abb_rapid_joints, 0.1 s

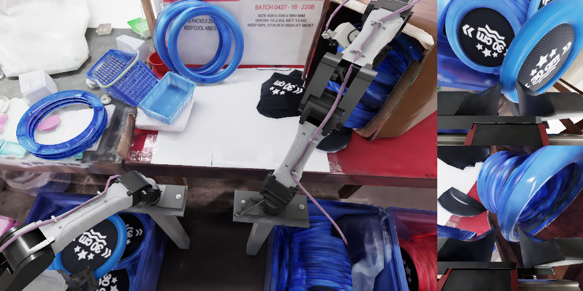R joints -33 109 112 -65 -7 -85, 376 -451 237, 46 -15 -88, 69 -56 46, 51. L joints 145 157 70 2 24 20, -232 423 -241, 16 38 -91, 80 49 34, 36. Camera -260 -72 762, 53 8 -84, 10 -100 -3
T_ROB_R: MoveAbsJ [-33.0,108.7,111.6,-65.2,-7.0,-84.6], vmax, fine, tool0;
T_ROB_R: g_MoveTo 51.5;
T_ROB_L: MoveAbsJ [144.5,156.7,70.0,2.2,23.8,19.5], vmax, fine, tool0;
T_ROB_L: g_MoveTo 35.8;

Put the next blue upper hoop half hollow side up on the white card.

T_ROB_R: g_MoveTo 50.3;
T_ROB_L: MoveAbsJ [144.8,169.0,72.2,10.9,28.0,23.5], vmax, fine, tool0;
T_ROB_L: g_MoveTo 0.0;
